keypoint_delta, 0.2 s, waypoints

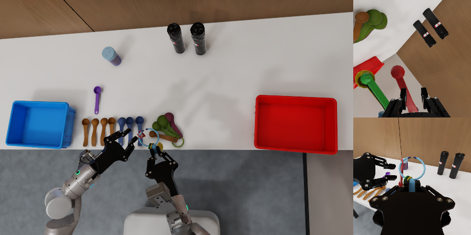R -173 662 28, -38 24 89, 92 1 39, 11. L -253 678 75, 64 30 71, -46 -58 67, 26. Camera 861, -16 97 18, 99 17 0

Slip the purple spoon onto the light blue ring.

R500500500510500505490499496 L462497505507511493493527487
